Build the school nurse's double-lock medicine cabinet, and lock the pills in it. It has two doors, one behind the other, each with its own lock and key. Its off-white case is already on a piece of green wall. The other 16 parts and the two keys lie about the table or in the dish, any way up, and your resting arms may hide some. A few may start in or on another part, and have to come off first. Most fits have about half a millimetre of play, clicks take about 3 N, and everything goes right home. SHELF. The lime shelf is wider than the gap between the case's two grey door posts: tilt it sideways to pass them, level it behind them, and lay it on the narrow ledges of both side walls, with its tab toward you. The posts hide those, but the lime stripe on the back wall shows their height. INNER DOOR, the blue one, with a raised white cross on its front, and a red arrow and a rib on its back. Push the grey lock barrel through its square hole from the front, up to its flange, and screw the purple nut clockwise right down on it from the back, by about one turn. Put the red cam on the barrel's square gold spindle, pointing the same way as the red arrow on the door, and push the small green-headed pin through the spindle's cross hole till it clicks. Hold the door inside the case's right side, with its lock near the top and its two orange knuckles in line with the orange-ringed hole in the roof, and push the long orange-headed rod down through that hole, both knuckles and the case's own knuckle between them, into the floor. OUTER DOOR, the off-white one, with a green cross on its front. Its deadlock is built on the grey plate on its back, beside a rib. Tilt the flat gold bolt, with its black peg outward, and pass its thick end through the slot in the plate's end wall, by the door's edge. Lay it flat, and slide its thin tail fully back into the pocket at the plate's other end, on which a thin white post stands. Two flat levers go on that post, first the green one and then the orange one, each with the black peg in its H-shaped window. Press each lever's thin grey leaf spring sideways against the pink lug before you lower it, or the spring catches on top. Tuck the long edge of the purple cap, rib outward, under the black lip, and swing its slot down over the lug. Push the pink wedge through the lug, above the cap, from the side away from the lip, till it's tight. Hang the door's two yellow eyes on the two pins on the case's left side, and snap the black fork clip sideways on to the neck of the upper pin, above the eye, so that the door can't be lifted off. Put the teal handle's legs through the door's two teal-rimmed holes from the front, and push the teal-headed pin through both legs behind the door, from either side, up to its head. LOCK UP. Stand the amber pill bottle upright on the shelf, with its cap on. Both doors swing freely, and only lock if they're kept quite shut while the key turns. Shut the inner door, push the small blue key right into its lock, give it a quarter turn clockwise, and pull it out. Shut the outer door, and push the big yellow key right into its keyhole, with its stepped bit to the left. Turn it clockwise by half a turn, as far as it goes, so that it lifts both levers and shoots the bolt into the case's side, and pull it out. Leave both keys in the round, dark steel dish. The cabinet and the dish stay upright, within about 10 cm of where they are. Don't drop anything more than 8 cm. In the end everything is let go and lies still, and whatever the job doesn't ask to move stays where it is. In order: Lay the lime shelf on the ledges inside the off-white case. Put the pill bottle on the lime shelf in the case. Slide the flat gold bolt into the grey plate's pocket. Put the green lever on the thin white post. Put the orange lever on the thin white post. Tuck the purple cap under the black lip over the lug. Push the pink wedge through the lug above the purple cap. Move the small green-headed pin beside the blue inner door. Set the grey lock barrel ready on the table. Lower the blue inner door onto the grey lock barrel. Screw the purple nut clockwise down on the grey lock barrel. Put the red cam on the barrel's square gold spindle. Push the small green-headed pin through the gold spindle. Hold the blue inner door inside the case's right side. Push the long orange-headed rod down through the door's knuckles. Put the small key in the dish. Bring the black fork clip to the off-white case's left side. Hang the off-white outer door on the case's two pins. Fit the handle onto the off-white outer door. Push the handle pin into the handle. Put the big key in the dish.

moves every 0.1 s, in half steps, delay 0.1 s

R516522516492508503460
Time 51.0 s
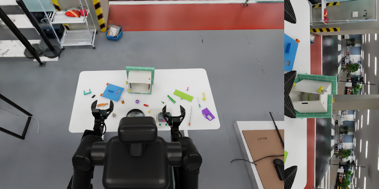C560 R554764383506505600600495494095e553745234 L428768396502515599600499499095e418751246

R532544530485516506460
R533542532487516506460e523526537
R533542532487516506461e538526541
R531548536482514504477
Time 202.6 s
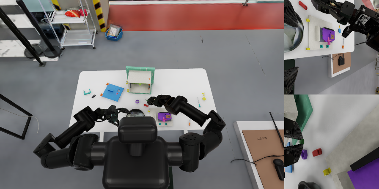C560 R507803407441571538445499416011e598729321 L482780356586551501501499400083e375729287

R456502502500498500490
R442502504502496500490
R424500503
R456502502
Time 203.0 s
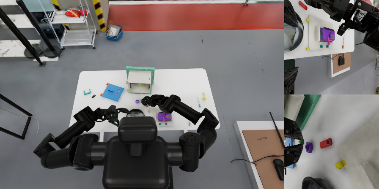C560 R496803407440571538447500415011e591732326 L482780356586551501501499400083e375729287

R454502502500498500490
R442504506
R430500502500496502490
R456500502
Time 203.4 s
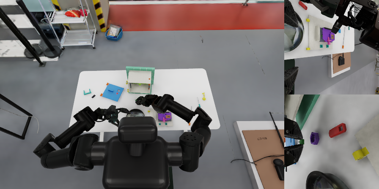C560 R484804407439570537448500415011e583735329 L482780356586551501501499400083e375729287

R466502503
R466502505
R464500503
R474500504500498500490
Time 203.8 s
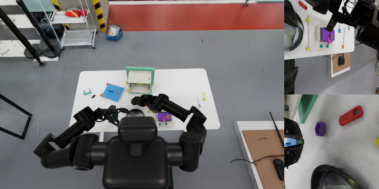C560 R476804407439570536449500414011e577736332 L482780356586551501501499400083e375729287

R478500503
R484500502
R484500502
R486502502
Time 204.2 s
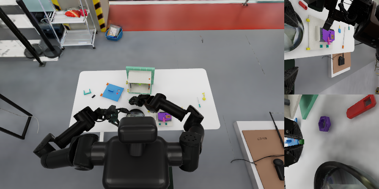C560 R472804408438570535450500414011e573737333 L482780356586551501501499400083e375729287

R486500502
R486500502
R490500503
hold
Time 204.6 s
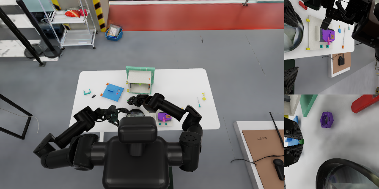C560 R469804408438570535450500414011e571737334 L482780356586551501501499400083e375729287

hold
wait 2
R500510502
R500520502
R499524496500498500490
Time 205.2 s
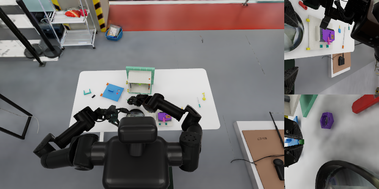C560 R469805408439570536449500414011e571737334 L482780356586551501501499400083e375729287

R499520496
R500516498
R498512498
R497512496
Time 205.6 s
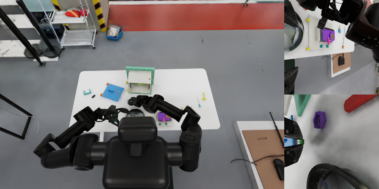C560 R469809408439570536450500413011e570738333 L482780356586551501501499400083e375729287

R497514496
R499514496
R499508496
R498504498
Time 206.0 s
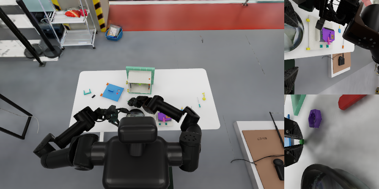C560 R469811408439570536450500413011e569739333 L482780356586551501501499400083e375729287

hold
hold
hold
hold
R500500498 L475510512499498508464
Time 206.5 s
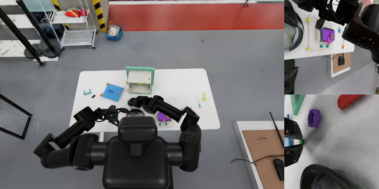C560 R469811408438570536450500413011e569739333 L482780356586551501501499400083e375729288

R500500500 L449522523498496516464
R500498502 L441524528499496518470
R500498502500500500514 L441524528499496520487
R500498502500500500509 L437524529499496520500
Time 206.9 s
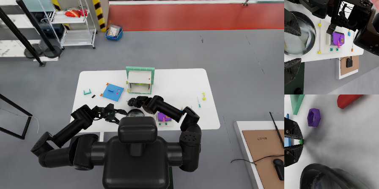C560 R469812408438570535450500413011e569739333 L473785360580560502504498400049e373726289

R500498502500500500507 L441522528501496518500
L441524528499496518500
L439526529499496520500
L441524528499496518500
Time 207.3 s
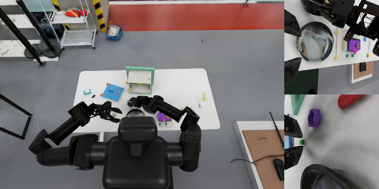C560 R469811408438570535450500413019e569738333 L460790366571571504507498400047e371723291

R508484497 L443524526499496518500
R513470494 L441526528499496518500
R514462496 L447522524498496516500
R506474497 L466514515499498510500
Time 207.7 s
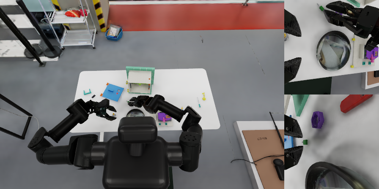C560 R471808407438571535450500413019e571738333 L448795371561579505510499401047e371721294

R504480497 L473510512499498508500
R508480497 L471512512497498510500
R508480499 L473512512499498510500
R506482499 L481510511499500506500
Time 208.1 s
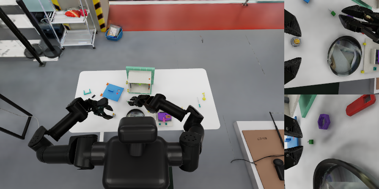C560 R472804407438570535450500413019e574737333 L442797374555584506512499401047e371721295

R504486497 L483508506499500504500
R504488499 L487506508501498504500
R504490499 L489506506
R504490499 L487506506499500504500
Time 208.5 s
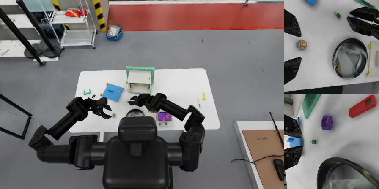C560 R473802406438570535450500413019e575736333 L438799376552585506513499401047e371721296

R504490499 L487506506499500506500
R504492499 L493504505
R502494500
hold
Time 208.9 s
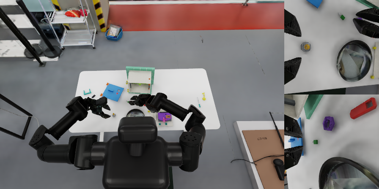C560 R473800406438570535450500413019e576736333 L436800377549587506513499401047e371721297

hold
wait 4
L508520501
L514536502
L518540499500498500500
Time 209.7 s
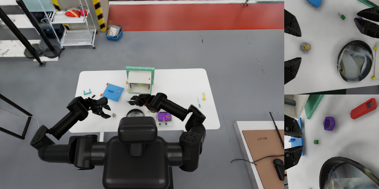C560 R473800406438570535450500413019e576735333 L437802377549587505513499401047e372723297

L512530502
L508522501
L506518503
L506514503
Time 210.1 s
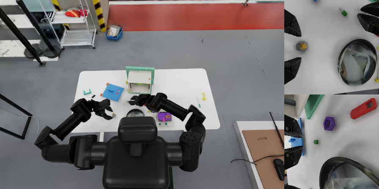C560 R473800406438570535450500413019e576735333 L440808377549587506513499401047e375727298

L506514501
L504514501
L504514501
L505514503
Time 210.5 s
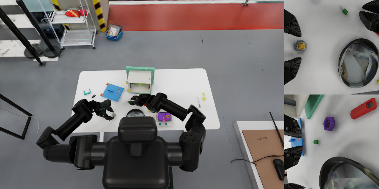C560 R473800406438570535450500413019e576735333 L441811377549587506513499401047e376728298

L505510503
L502504502
hold
hold
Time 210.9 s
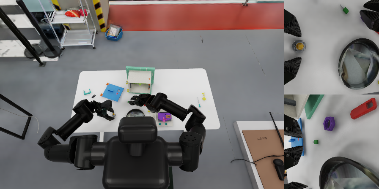C560 R473800406438570535450500413019e576735333 L442813377549587506513499401047e377730298

hold
L498500502500498500460
L498500500500498500460
L500500500500498500463
L498502498500500500472
